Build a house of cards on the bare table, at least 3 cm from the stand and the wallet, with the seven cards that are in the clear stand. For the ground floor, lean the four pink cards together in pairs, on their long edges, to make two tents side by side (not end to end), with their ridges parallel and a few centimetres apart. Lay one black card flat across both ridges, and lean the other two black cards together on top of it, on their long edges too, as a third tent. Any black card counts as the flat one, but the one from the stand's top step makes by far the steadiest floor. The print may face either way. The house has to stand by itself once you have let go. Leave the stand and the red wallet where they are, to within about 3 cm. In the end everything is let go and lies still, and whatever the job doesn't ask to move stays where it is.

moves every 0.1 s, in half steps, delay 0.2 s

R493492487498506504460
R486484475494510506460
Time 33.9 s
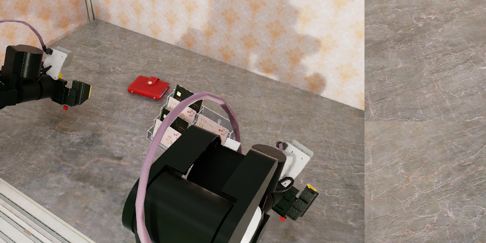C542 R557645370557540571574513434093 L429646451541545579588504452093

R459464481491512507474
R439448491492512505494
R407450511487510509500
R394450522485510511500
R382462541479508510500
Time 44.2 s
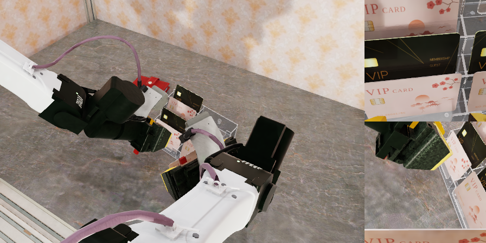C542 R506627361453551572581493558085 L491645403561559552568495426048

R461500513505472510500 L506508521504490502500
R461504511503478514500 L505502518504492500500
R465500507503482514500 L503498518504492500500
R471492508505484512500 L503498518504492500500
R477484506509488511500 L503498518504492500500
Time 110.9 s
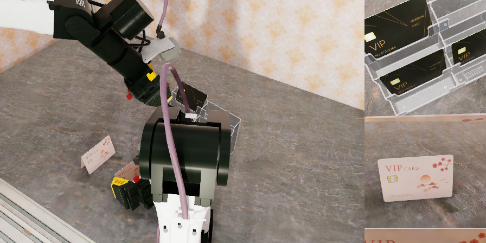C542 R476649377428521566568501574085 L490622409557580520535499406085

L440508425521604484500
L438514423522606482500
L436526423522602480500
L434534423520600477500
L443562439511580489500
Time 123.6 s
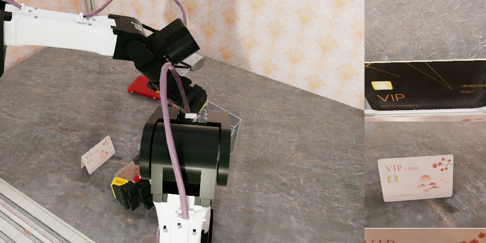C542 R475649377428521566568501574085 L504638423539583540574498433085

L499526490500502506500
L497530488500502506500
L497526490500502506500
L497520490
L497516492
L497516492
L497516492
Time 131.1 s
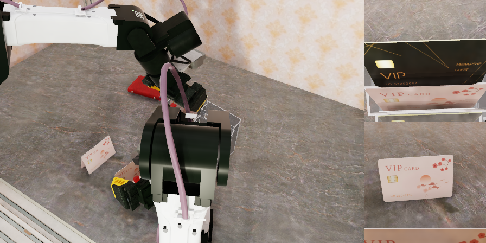C542 R475649377428521566568501574085 L502635421533588535574499432092

hold
hold
hold
hold
hold
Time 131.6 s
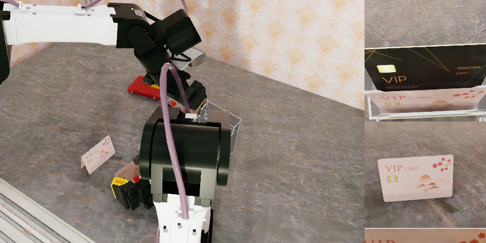C542 R475649377428521566568501574085 L502635422534588534573498432092

hold
hold
L500512500498500506500
L500522500495500510500
L498526498493498510500
L494528500495498510500
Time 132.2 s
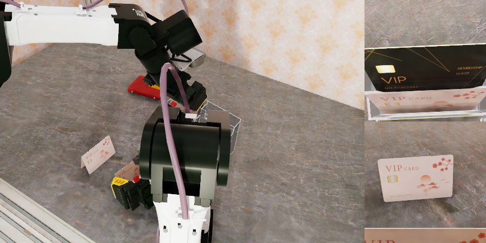C542 R475649377428521566568501574085 L503636422533588534573498432092

L494524502496498506500
L502516504
L502510504
L505510508
L507510511
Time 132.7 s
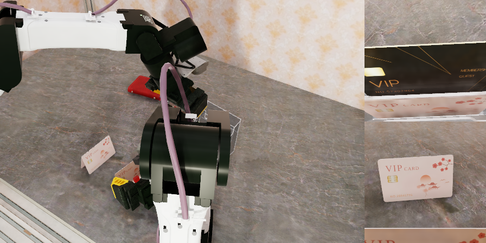C542 R475649377428521566568501574085 L503640421529590531573500432092

L507510511
L503510508
L502506506
L502502504
L502502506
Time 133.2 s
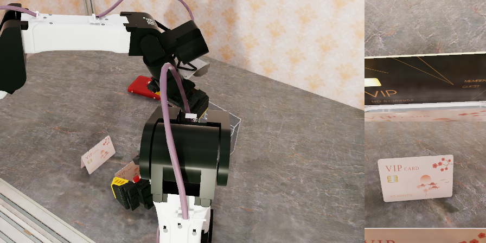C542 R475649377428521566568501574085 L503642422529591531573500432092

L502502506
L502502506
L502502504
L504502502
L504502500
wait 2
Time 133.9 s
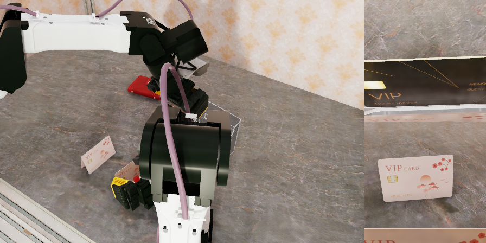C542 R475649377428521566568501574085 L503642423529591531574500432092

hold
hold
L500502500500498502489
L498504500500498502489
L498502500500500502494
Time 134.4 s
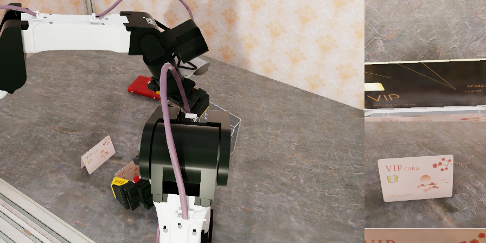C542 R475649377428521566568501574085 L504642423530590531574499432090

hold
hold
hold
hold
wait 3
L502472502502500494500
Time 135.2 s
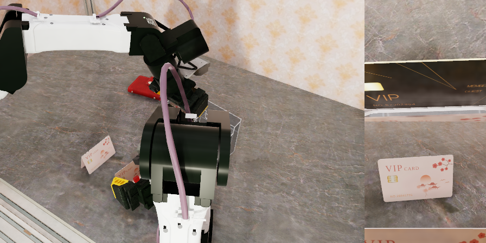C542 R475649377428521566568501574085 L504642423530590531574499432085

L508444507505498488500
L509416511506498480500
L513390517508498475500
L507380513508498473500
L503366508510498471500
L502350498510502469500
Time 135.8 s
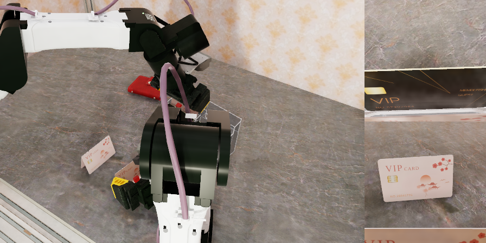C542 R475649377428521566568501574085 L505639424532589532574498432085

L505336492513506465500
L501350482512514469500
L494374473512522473500
L485398461514532477500
L480418454514540479500
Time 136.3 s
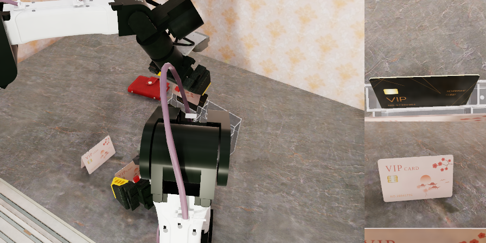C542 R475649377428521566568501574085 L506626425540585535573493432085

L476424444518552477500
L475422434520564473500
L466426427524576472500
L462430423527584468500
L460438421527590466500
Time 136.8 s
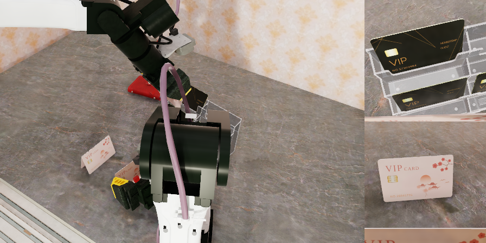C542 R475649377428521566568501574085 L496624417547584527555497416085

L460448421527592466500
L460454419527594464500
L458460424525594462500
L452468424525598460500
L450472420526600456500
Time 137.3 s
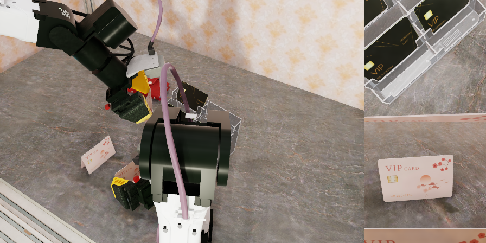C542 R475649377428521566568501574085 L483627402560580506507502400085

L442488417522600456500
L438500417520598455500
L447530434511578467500
L458556451504560478500
L478546470499536488500
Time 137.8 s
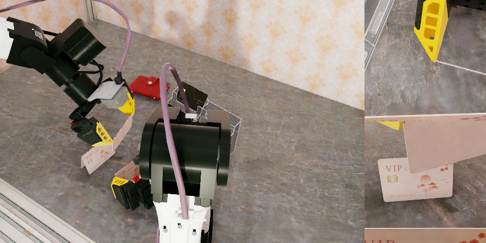C542 R475649377428521566568501574085 L469635391563574477457509410085

L493538485494518496500
L499524490494508498500
L497516488494506496500
L497508488494506496500
L495508488494506496500
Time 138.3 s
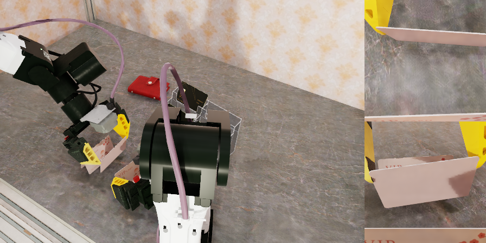C542 R475649377428521566568501574085 L465647387557575466444506417085

L497500488494506494500
L497494490497506492500
L499488490497506490500
L499488490497506490500
L499488488497506490500
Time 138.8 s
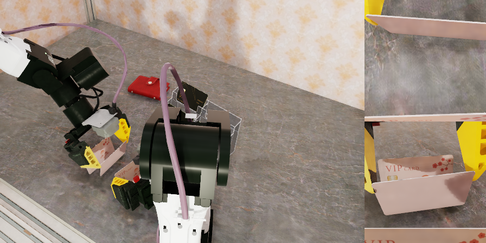C542 R475649377428521566568501574085 L464650387555576466444503417085

L499488488497506490500
L499488490497506492500
L500486494499504492500
L502484496501502492500
L500488498
L502488500
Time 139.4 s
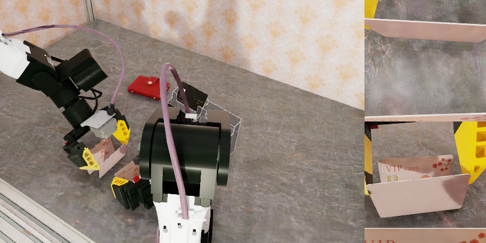C542 R475649377428521566568501574085 L464650386556574463442503419085

L502490500
L502494500
hold
hold
hold
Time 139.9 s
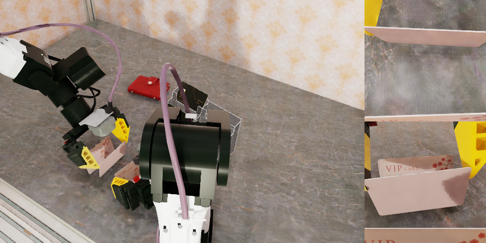C542 R475649377428521566568501574085 L464648386558573463442505419085

hold
R487498515506492498500 L504502498502500504500
R476496524510488499500 L506502498
R472496528510486499500 L506502500502502506500
R468502524508486499500 L508504501502502506500
R473504518506488498500 L510504501502502506500
R475504514504488498500 L508510499502502506500
R479508512504490498500 L504514496499502508500
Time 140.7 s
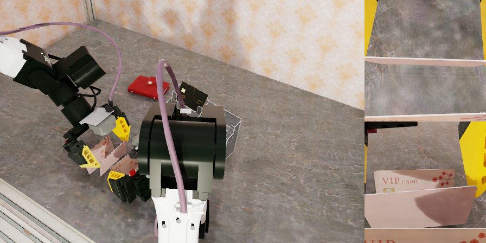C542 R472648382425519563564498576085 L465648386558573463442506419085

R479512510502490500500 L504518498499502508500
R484520503498492500500 L502520498499502510500
R486520499496492500500 L500522496499502510500
R490516495498494500500 L498526496499500512500
R490518493496494500500 L496528496499500512500
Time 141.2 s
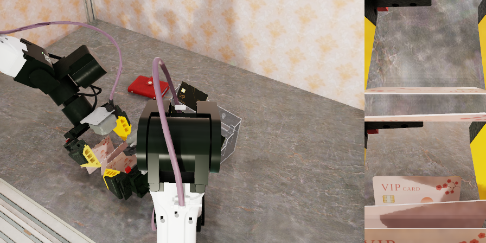C542 R469649384423519561562497579085 L465647386558572463441506419085

R490516493496494500500 L496528496499500512500
R490512493 L496528498499500512500
R492512495 L496528498499500512500
R492512495 L496528498499500512500
R492512495 L496528498499500512500
R492512495 L496526498499500512500
R492512495 L496522500499500510500
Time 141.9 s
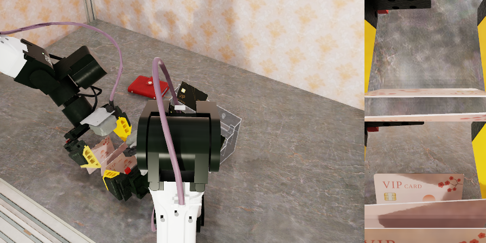C542 R469650383423519561561498579085 L465648386558573463441506419085

R494508498 L498510502500500506500
R498504500
L504498504
L502498502
hold
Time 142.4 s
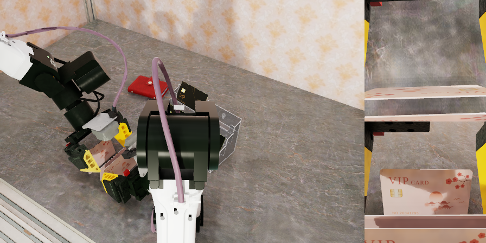C542 R468651383421520559560499580085 L465651385554575462441502419085

hold
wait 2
R500500502 L502502500
R500502504 L504504502
R500502506 L504504500
R498502504 L506504500
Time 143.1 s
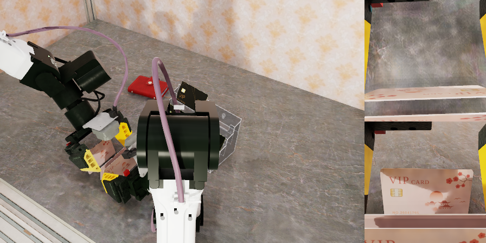C542 R468651383421520558559499580085 L465651385554575462441502420085

L506500500
L506498500
L508498501
L508496501
L508496501
L508496501
L508496501
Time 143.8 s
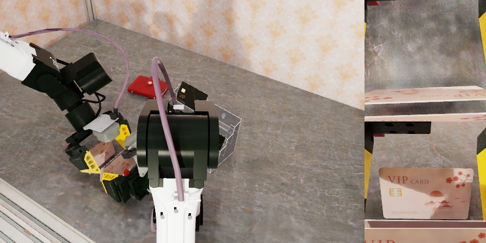C542 R468652383421520558559499581085 L465652385553576461441501420085

L506496502
L504498502
hold
hold
hold
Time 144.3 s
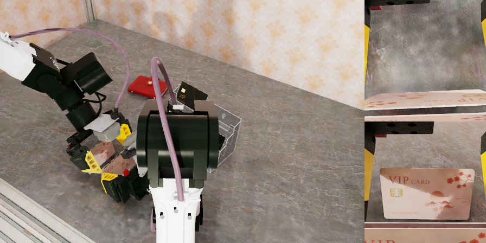C542 R467652383421520558559499581085 L465652385554575462440502420085

hold
hold
hold
R500502500 L498504500
R500506498498500500500 L498506500
R500506498 L498508500500500504500
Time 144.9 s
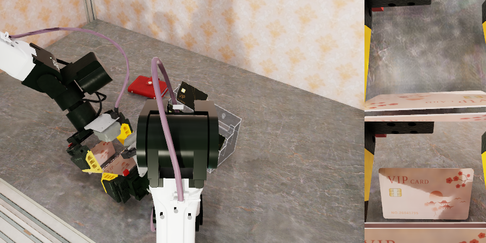C542 R468652383421520558559499581085 L466652385554575462440502420085

R500506498 L498510498
R500504498 L496508498
L498504498
hold
hold
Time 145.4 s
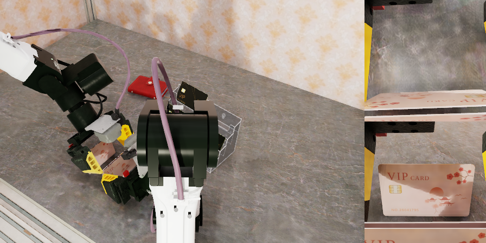C542 R468653383421521558559499580085 L466653385554575462440502420085

hold
R500502498498500500509 L498502498498500502508
R500502498498500500509 L498502500498500502508
R500502498498500500506 L498502500498500502506
hold
hold
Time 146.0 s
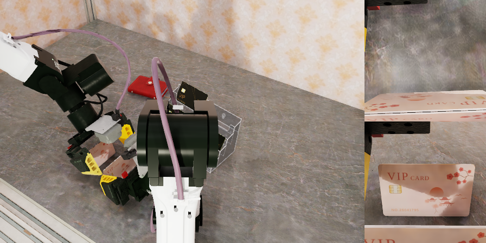C542 R468653383421521558559499580092 L466653385553575462440502420092

L496500498
R500476504506500500500 L500474500503500492500
R499450508516500499500 L506450502507500485500
R506446504516502499500 L501440508507498483500
R512446499516504499500 L495434512510496481500
R523458488510508499500 L487438513510494481500
R532470478506510500500 L477446514507494483500
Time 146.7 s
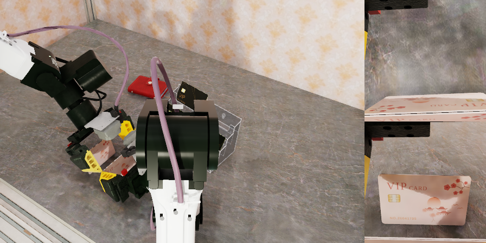C542 R468649384421518559559496580092 L466649386556574463440505420092

R544464473506514498500 L462448519507490483500
R553456470508518499500 L454444524510486481500
R563458467506526498500 L446454528509484483500
R569470463500532498500 L443468532507482487500
R574488476484544497500 L456488523504486494500
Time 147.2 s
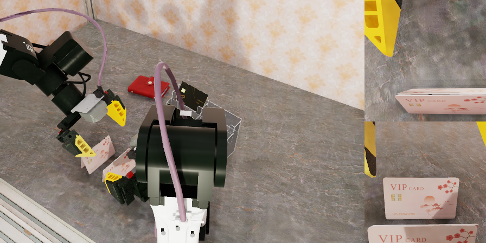C542 R473644378426517565565495576092 L463638389566569470446517417092

R577498490474554498500 L473500510502492498500
R581488512470568496500 L486502499
R590488525466582495500 L488502499
R590490525464590497500 L488502499
R586492525464592501500 L488502499
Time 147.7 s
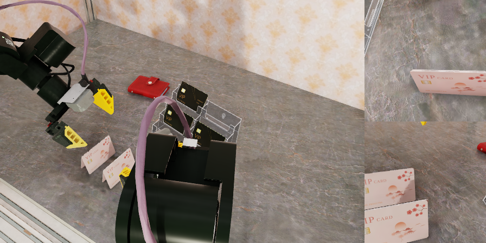C542 R486639376448524582583495555092 L458635393571567476452520415092

R584492525463594505500 L490498501
R586490523465596507500 L496496504
R585502519463600509500 L500496504
R583516515461600509500
R579512518465600511500
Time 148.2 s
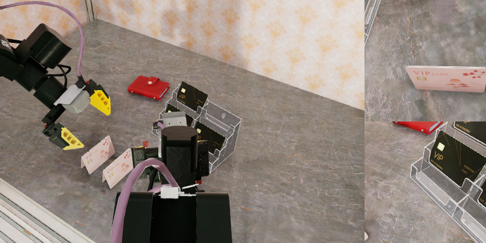C542 R497636381491542590600501509092 L456635392571567477452521415092

R579506522467600513500
R574492528477592514500
R572484534487584515500
R558492531493566513500
R546502528495548510500
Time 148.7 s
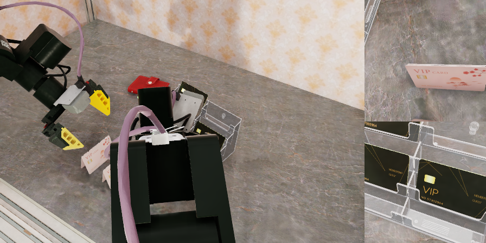C542 R506636390531561573590505458092 L456635392571567477453521414092

R536510521496532506500
R532514523496520500500
R535518513494516498500
R534522507492514497500
R532512504496514498500
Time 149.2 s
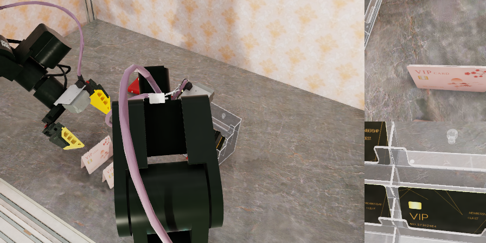C542 R510640396541567562580506440092 L457635392571567477453521414092

R527504508498512498500
R523494508502510496500
R521488508504510496500
R520486506504510496500
R520484506504510496500
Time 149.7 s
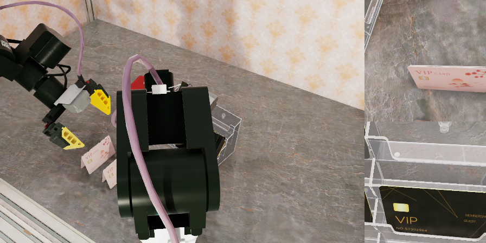C542 R512644397543569558579503438092 L457635392571567477453521414092

R520484506504510496500
R520484506504510496500
R516488503502508498500
R512494499
R506500496
R502502496
